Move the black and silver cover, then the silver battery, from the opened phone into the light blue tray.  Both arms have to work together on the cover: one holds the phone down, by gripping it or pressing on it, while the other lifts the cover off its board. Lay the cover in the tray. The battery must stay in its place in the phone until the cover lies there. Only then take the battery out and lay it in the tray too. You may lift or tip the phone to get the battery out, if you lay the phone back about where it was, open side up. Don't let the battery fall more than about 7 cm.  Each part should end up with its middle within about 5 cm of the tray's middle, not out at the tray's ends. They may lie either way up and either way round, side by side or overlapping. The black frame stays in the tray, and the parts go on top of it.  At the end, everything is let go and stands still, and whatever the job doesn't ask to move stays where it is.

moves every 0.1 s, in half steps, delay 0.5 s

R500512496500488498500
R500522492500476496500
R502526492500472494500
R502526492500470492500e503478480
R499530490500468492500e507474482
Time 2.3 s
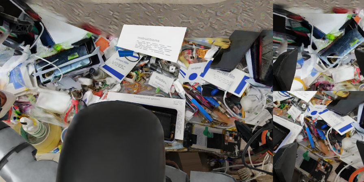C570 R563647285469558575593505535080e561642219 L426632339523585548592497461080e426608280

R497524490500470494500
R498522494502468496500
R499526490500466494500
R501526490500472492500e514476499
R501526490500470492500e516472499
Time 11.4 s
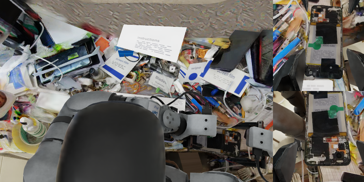C570 R562683275429569516520498598080e573630235 L542677279570572494489503401057e467641287

L519504489
L519502491
L514500491
L508496494
L508494494
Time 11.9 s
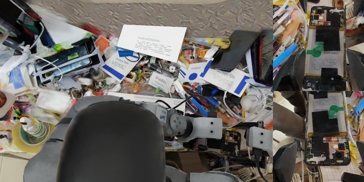C570 R562683275429569516520498598080e573630235 L546681279569572496490504401057e471642286

L508494494
L506494494
L506494494
L504494496
L502496498
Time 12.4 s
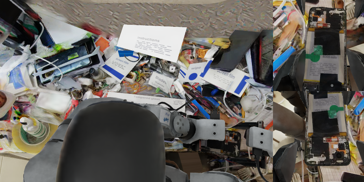C570 R562683275429569516520498598080e573630235 L548682278569572496490504401057e472643285

L502496498
hold
hold
hold
hold
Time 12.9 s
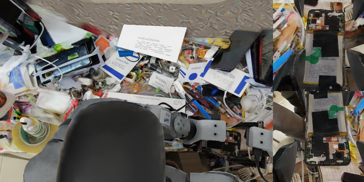C570 R562683275429569516520498598080e573630235 L549682278570571495489504401057e473643285

R500502500 L504506500
R498504502500502498500 L508510500500500498500
R498506502 L510514503
R498506500 L508516504
R500508502 L504514502
R500512502 L500514502
R500514500e501500510 L498514502
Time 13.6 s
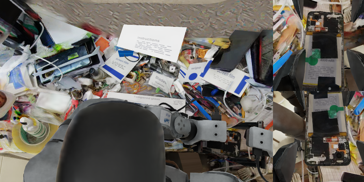C570 R562683275429569516520498598080e573630235 L549681277571570495489504401057e473643284

R500514498e502498508 L498512504
R500510498 L498512504
R500510500 L498512502
R498510500 L498512502
R500512500 L498510502
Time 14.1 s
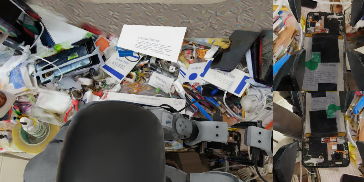C570 R561685276430569516520497598080e573630236 L551683277572570495489504401057e474644283

R500512500 L500510502
R500512500 L500510500
R500512498 L498510500
R500514498 L498510500
R500510498 L498510500
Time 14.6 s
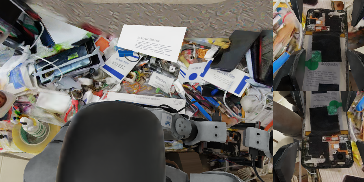C570 R561687276430569517520497598080e573631237 L551685278571570495489504401057e474644283

R500506496 L498508502
R500504496 L498506502
L498506502
Re502494504 L498506502
Re502494504 L496506502
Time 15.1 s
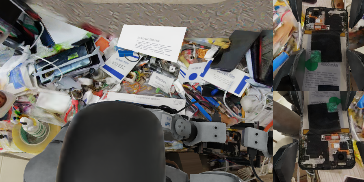C570 R561689276430569517521497598080e572633238 L551686278572570495489504401057e474645283

L496506500
L496506500
L496506502
L496504502
L496504502
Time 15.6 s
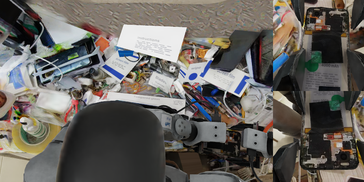C570 R561690275430570516520498598080e572633239 L551687278572569495489504401057e474645283

R500500500500500498460 L496504502500498502475
R500500500500500498460 L496504500500498502475
R500500498498500500460 L496504502500498502485
R500500498500498500460 L496504502500498502489
R500500500500500500460 L496504502500498500489
L498504502500498500489
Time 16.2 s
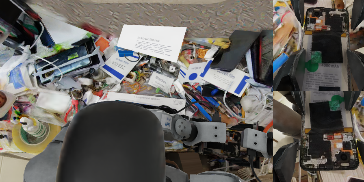C570 R561690276430569517520497598076e572633239 L551687277572569495489504401052e474645283

L498502502
L496504502
L496504502
L498502502
L496504502
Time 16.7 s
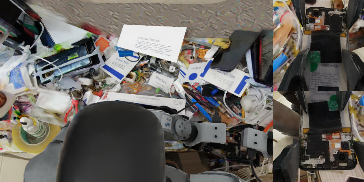C570 R561690276430570517521497598071e572633239 L551687277572569495489504401043e474645283

L496504502
L498502502
L496504502
L498484500
L500464500
L470440504
L446418505
L432428506496506492490
L434446506496508492490
L444462505495508490490
L444468505497508490490
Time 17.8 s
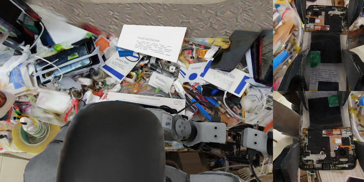C570 R561690276430570517521497598071e572633239 L549685278570572496490504401043e472644283

L442472507497508490490
L443476511495508490490
L444476509495508488490
L443476513497508488490
L443478513499508490490
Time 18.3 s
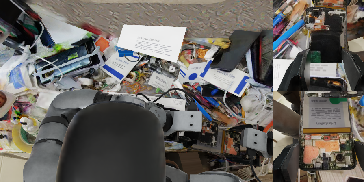C570 R561690276430570517521497598071e572633239 L532678282568573495490503401043e457640288

L443480513499508490490
L443482513500508492490
L447484515500508492490
L470482508501508490490
L478490505501506490490
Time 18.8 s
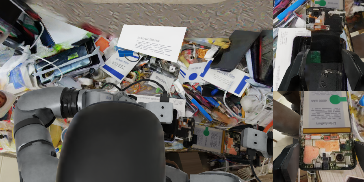C570 R561690276430570517521497598071e572633239 L516676286569572491488500401043e441636287

L478496507502504492490
L475498510502504494490
L481496509504504494490
L484494507504502494490
L488494507502502494490
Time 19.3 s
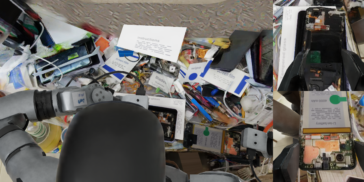C570 R561690276430570517521497598071e572633239 L503675289569571488485498401043e429631281

L490494507502502496490
L490494507502504496490
L488494505504502496490
L492494504504502494490
L498492504504502494490
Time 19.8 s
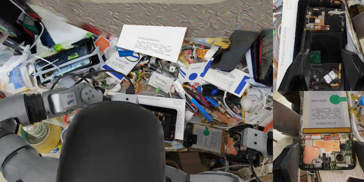C570 R561690276430570517521497598071e572633239 L497677290570570487485497401043e425630278

L504490504502504494490
L504490504
L504490504
L506488502504502496490
L506488502504502496490
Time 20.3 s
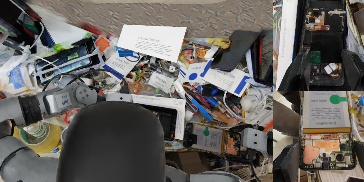C570 R561690276430570517521497598071e572633239 L494678291570570487485497401043e423630276

L506490502
L504492504
L502494504
hold
hold
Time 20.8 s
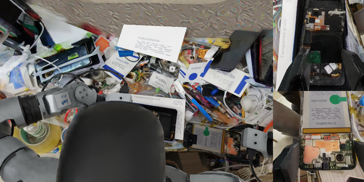C570 R561690276430570517521497598071e572633239 L494678291570570486484497401043e423630276

hold
hold
L500508500
L500516500
L500520498
